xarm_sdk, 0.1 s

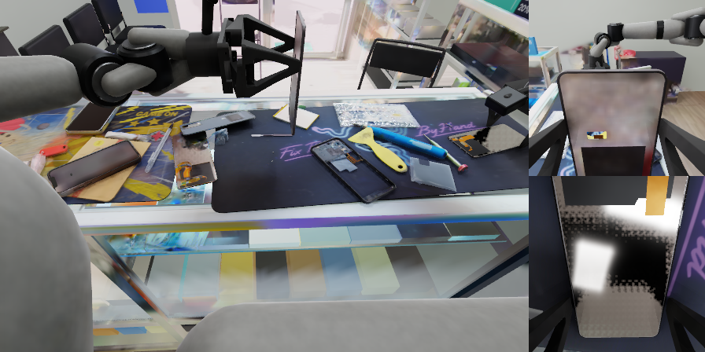R 502 -464 16, 1 0 -100, 96 28 1, 75. L 436 20 208, -1 -100 1, -100 1 -1, 73. Base. Camera 65 62 356, 68 -1 -73, -2 -100 0
right.set_servo_cartesian([501.8, -464.4, 16.5, 179.4, 0.1, 106.2])
right.set_gripper_position(709)
left.set_servo_cartesian([435.5, 20.2, 207.9, -43.3, -89.4, 133.0])
left.set_gripper_position(691)
base.move(0.0, 0.0, 0.0)

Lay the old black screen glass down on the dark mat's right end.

right.set_servo_cartesian([503.5, -464.4, 18.8, 179.1, 0.1, 106.2])
right.set_gripper_position(791)
left.set_servo_cartesian([435.0, 20.6, 205.5, -64.2, -89.3, 153.6])
left.set_gripper_position(593)
